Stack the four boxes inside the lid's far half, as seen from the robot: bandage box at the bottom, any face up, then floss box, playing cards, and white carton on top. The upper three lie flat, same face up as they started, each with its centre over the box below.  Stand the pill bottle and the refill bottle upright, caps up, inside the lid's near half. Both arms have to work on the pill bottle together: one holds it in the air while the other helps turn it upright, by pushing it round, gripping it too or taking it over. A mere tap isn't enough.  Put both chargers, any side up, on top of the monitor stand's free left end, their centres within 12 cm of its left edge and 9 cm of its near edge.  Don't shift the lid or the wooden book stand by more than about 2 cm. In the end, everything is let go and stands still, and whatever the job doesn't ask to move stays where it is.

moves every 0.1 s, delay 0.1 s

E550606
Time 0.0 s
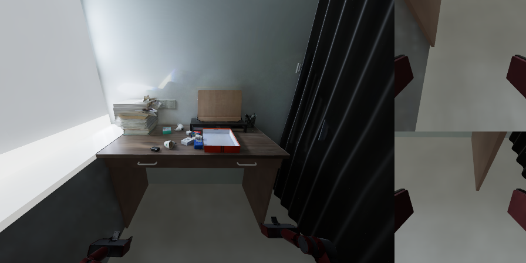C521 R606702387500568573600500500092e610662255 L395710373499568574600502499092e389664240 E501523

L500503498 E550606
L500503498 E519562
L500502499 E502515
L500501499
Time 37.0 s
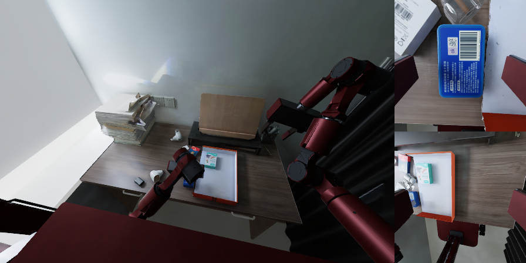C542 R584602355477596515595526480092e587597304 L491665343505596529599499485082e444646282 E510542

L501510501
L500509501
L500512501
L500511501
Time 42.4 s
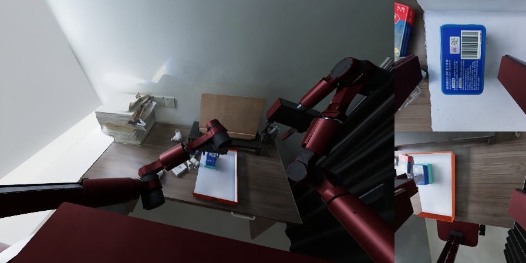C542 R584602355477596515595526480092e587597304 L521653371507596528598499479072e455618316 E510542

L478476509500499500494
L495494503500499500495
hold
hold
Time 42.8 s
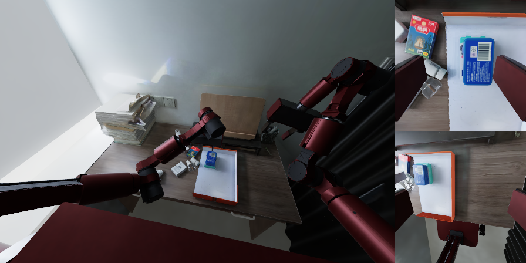C542 R584602355477596515595526480092e587597304 L514644374507596528598499479065e452615320 E510542

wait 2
L494506504498503502500e494499505
L478522512493510506500e481495516
L461536519487516508500e467491526
L448539523484516506500e460487530
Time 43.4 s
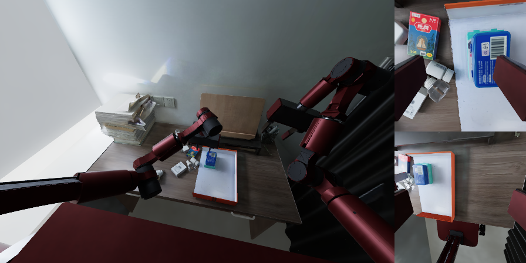C542 R584602355477596515595526480092e587597304 L509652376504598519595503468065e448614324 E510542

L449529521485513503500e462486527
L464516515490507501500e474488518
L486504507496502500500e490494507
L498500501
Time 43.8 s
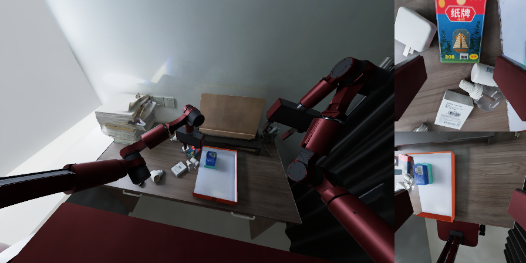C542 R584602355477596515595526480092e587597304 L492663384500600501588500453065e435610333 E510542

hold
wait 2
L501505501
L502511501
L502514500
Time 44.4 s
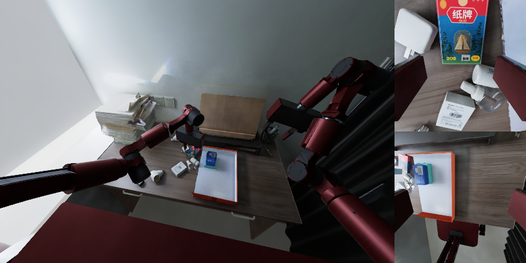C542 R584602355477596515595526480092e587597304 L492664384501600501588500453065e435609333 E510542

L502514500
L501508500
L501508500
L501512500
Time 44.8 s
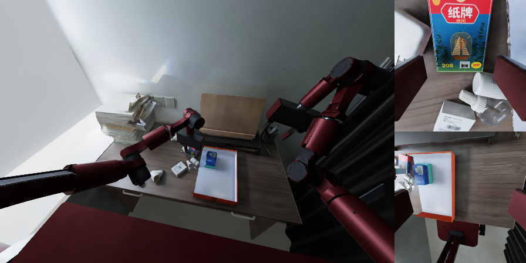C542 R584602355477596515595526480092e587597304 L493668384501600501588500453065e435611332 E510542

L500514500
L500511502
L501509503
L501505502500500500493
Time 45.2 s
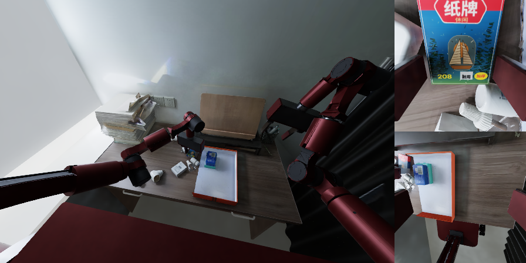C542 R584602355477596515595526480092e587597304 L493674385501600501588500453065e435612332 E510542

L501501500500500500493
L501500500500500500487
L500500500500500500487
L500500500500500500487
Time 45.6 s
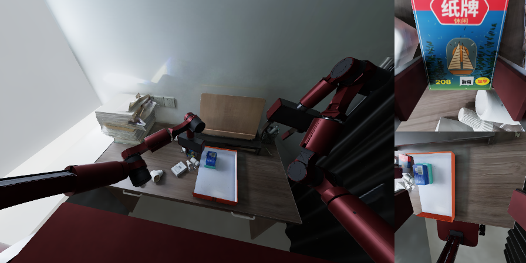C542 R584602355477596515595526480092e587597304 L493675385501600500588500453056e436612332 E510542

L500500500500500500493
L500499500500500500493
L502475500500500500493
L505451500
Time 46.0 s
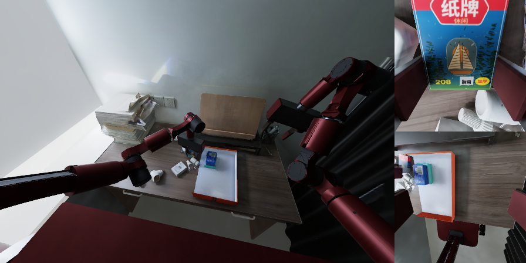C542 R584602355477596515595526480092e587597304 L493673385501600500588500453055e436611332 E510542

L514448488
L521455473
L514476481
L503495496
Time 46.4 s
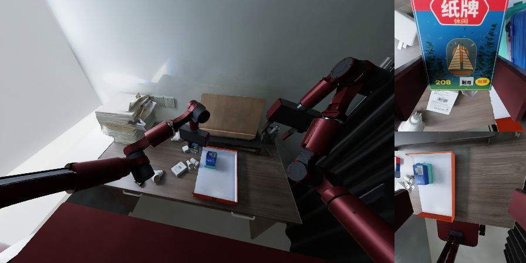C542 R584602355477596515595526480092e587597304 L499654379501600501588500453055e440607333 E510542

hold
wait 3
L505500498500498500490e503499499
L519501491500493500490e513497496
L534501482500488500490e523494492
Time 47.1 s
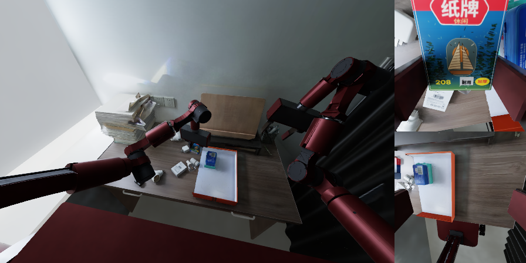C542 R584602355477596515595526480092e587597304 L501654377501600501590500456055e442606332 E510542

L544501476500485500490e530492489
L544500475500485500490e530490488
L538499477500488500490e525491489
L523498486500492500490e515494493
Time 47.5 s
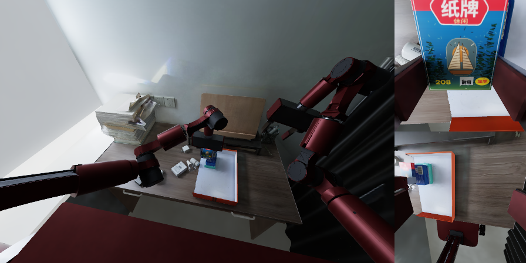C542 R584602355477596515595526480092e587597304 L517655367500600500597500476055e452603328 E510542

L510498494e506498497
L502499499
hold
hold
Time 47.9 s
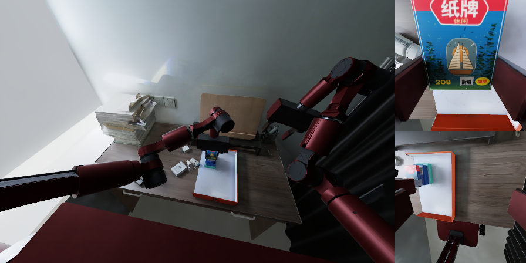C542 R584602355477596515595526480092e587597304 L522655364501600500598500481055e456602326 E510542

hold
L501505500501501499490
L502512499
L501511499
L501507500
L500507500
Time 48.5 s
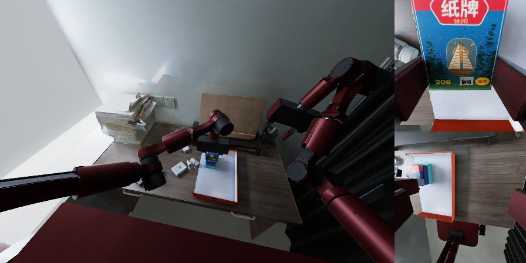C542 R584602355477596515595526480092e587597304 L522658365502600501598499481055e456604325 E510542

L500503500500500500517
L500500500500500500517
L500500500500500500507
hold
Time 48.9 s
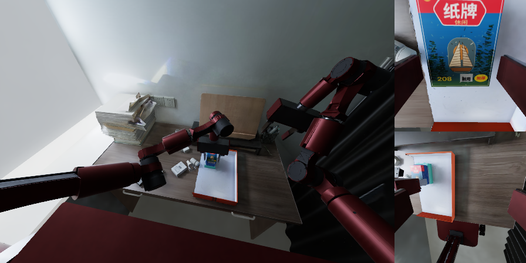C542 R584602355477596515595526480092e587597304 L522659365502600501598499481072e456604325 E510542

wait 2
L500475500500500500509
L500450500500500500509
L484448498
L467455495
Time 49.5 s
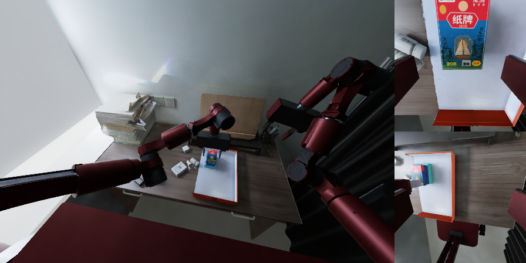C542 R584602355477596515595526480092e587597304 L521647364501600502598499480081e456600327 E510542

L477476498
L495495500
hold
hold
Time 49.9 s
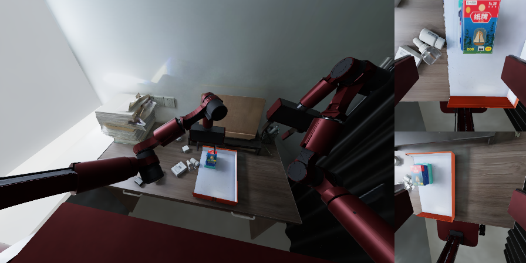C542 R584602355477596515595526480092e587597304 L514638364501600502598499480081e451601330 E510542

hold
L495503501500502500500e495503502
L482512504500508499500e480513505
L464524507501516499500e461524507
L449533504501522500500e445531507
L442537497501525501500e437532504
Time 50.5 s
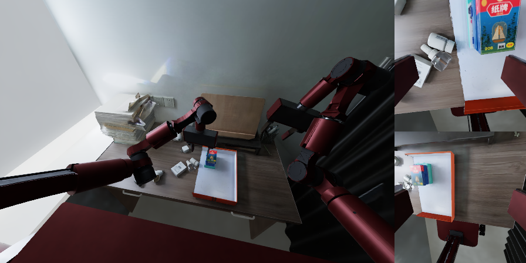C542 R584602355477596515595526480092e587597304 L504645365503600502593498463081e440608332 E510542

L439537490500526502500e433530500
L443534483499525502500e438525496
L453526482499521501500e449519494
L470516487499513501500e468510495
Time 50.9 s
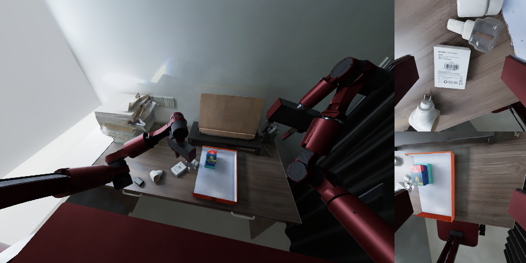C542 R584602355477596515595526480092e587597305 L480659361502600502572500431081e416619332 E510542

L488506494499504501500e488503498
L498501499
hold
hold
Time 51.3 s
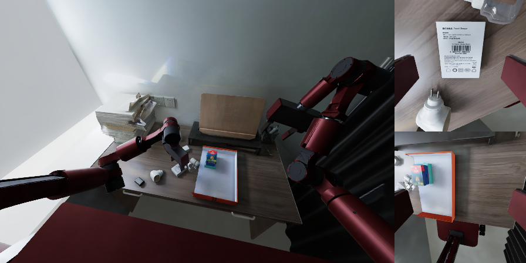C542 R584602355477596515595526480092e587597304 L474662359501600500567500426081e408622331 E510542

hold
L501505500
L501511501
L501514501
L501514500e505512489
L501513500e506513488
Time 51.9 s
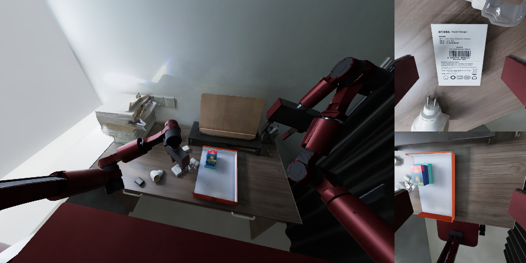C542 R584602355477596515595526480092e587597304 L475667359501600501567500425081e409623330 E510542

L501513499
L500513500
L500510500
L500508500e504508492
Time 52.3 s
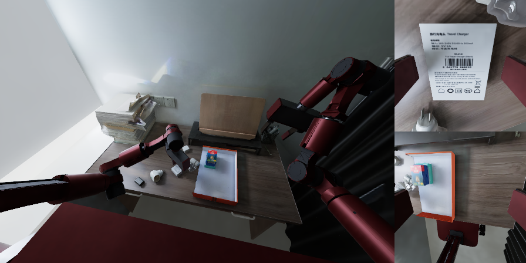C542 R584602355477596515595526480092e587597304 L476672359501600500567499426081e410627327 E510542

L500508500e505509491
L501505499500500500495
L500501500500500500495
L500499500500500500490
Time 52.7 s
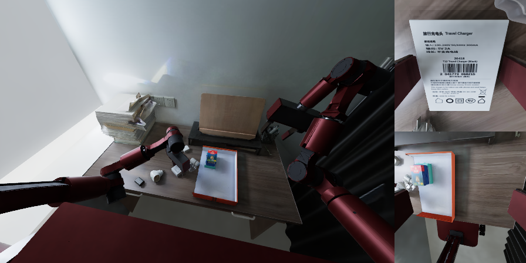C542 R584602355477596515595526480092e587597304 L475675359501600501567500426077e411630324 E510542

L500499500500500500490
L500500500500500500490
L500500500500500500490
L500500500500500500490
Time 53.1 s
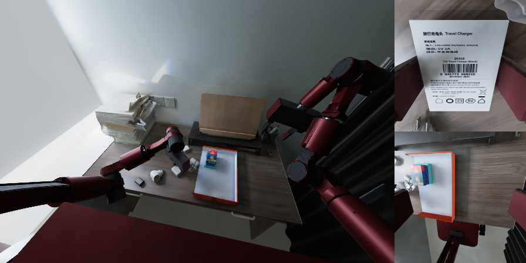C542 R584602355477596515595526480092e587597304 L475675359501600501567500426059e411630324 E510542

L500499500500500500490
L500499500500500500490
L500500500500500500490
L500500500500500500495
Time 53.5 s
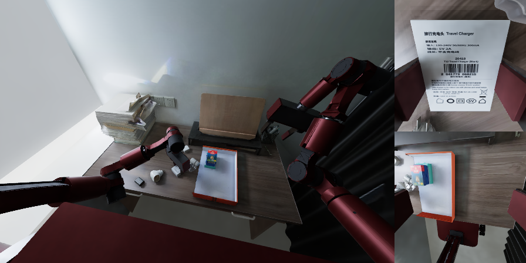C542 R584602355477596515595526480092e587597304 L475675359501600501567500426054e411629324 E510542

L500499500500500500495
L498475499500500500495
L496451498500500500505
L514449505
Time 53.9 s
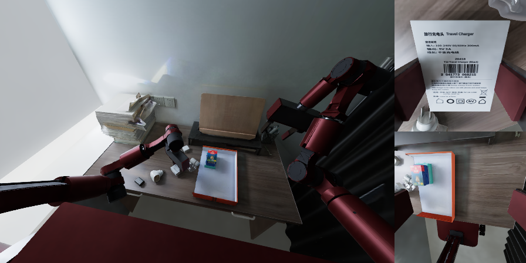C542 R584602355477596515595526480092e587597305 L475669358501600500566500425054e412627326 E510542

L532455509
L539456510
L538457510
L523474506
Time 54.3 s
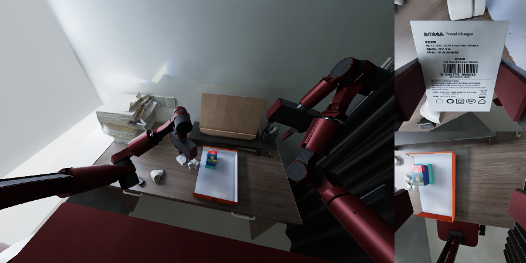C542 R584602355477596515595526480092e587597304 L487649361501600500566500425054e424617332 E510542

L506492501
hold
hold
hold
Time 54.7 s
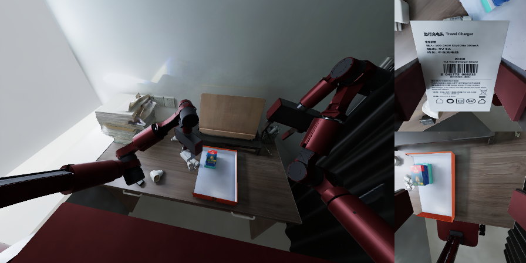C542 R584602355477596515595526480092e587597304 L491645362501600501566500425054e430611334 E510542

L505500502500498500500e503497501
L517502505499493500500e511492501
L531504508499486499500e521485502
L541505510499481499500e528479502
L546506511499477500500e534473501
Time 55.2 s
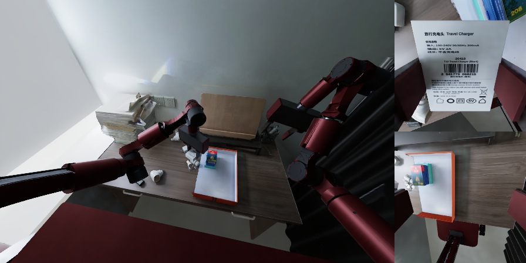C542 R584602355477596515595526480092e587597304 L500647365501600499578499437053e436607334 E510542

L545505511500476500500e535470499
L540504510501477500500e533470497
L534503509501479501500e530472496
L524502507501484501500e524478495
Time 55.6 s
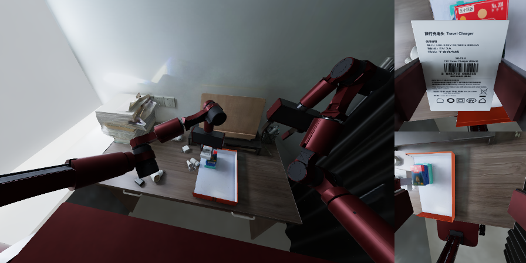C542 R584602355477596515595526480092e587597304 L517650369501600500595499469053e449596334 E510542

L514500504501491500500e513487497
L505500501501497500500e504495499
hold
hold
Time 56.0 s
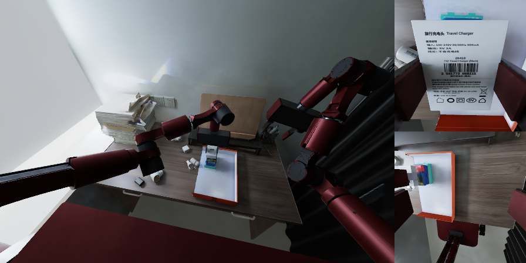C542 R584602355477596515595526480092e587597304 L522651371500600501598500481053e455591332 E510542

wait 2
L501505501
L502511501
L501510501
L500507500
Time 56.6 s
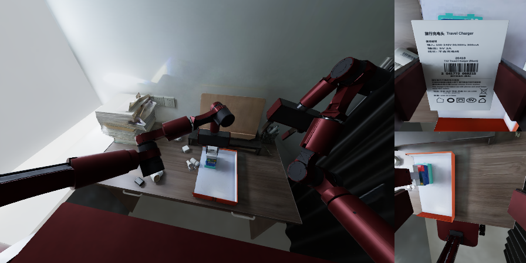C542 R584602355477596515595526480092e587597304 L523653371501600501598500481053e455591332 E510542

L500506500e503508494
L500504500500500500519e503507495
L501501498499500500519
L500500499500500500505
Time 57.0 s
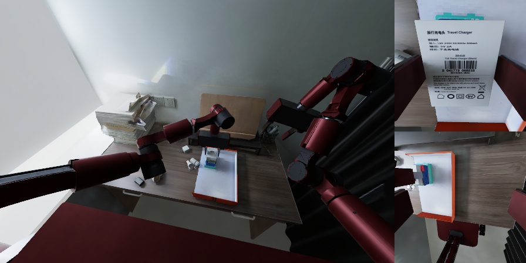C542 R584602355477596515595526480092e587597304 L523655371501600501598500481069e456593330 E510542

hold
hold
hold
L500475501
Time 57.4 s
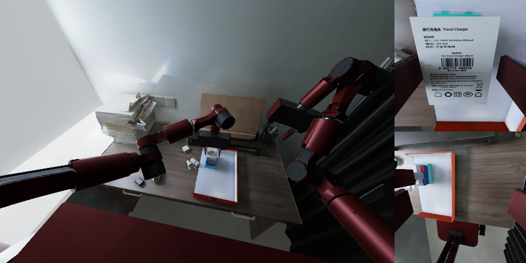C542 R584602355477596515595526480092e587597304 L524655371501600501598499481072e456593331 E510542

L500450501
L484449504500500499495
L468455506500500499495
L477476506500500500490
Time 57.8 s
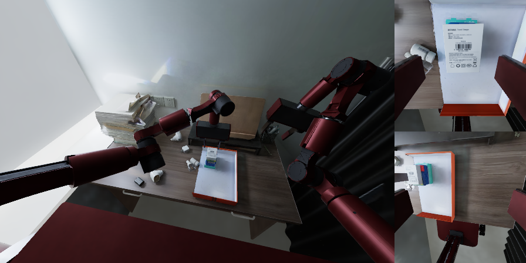C542 R584602355477596515595526480092e587597304 L519638371502600501598499480067e454588334 E510542

L494495502500500501490
L500499500500500500490
L500499500500500500490
L500500500500500500490
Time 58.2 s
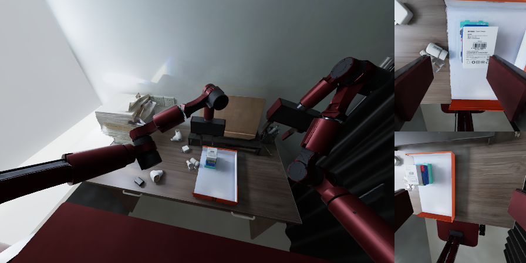C542 R584602355477596515595526480092e587597304 L515634373501600501598499481050e451588336 E510542

L500500500500500500491
hold
hold
hold
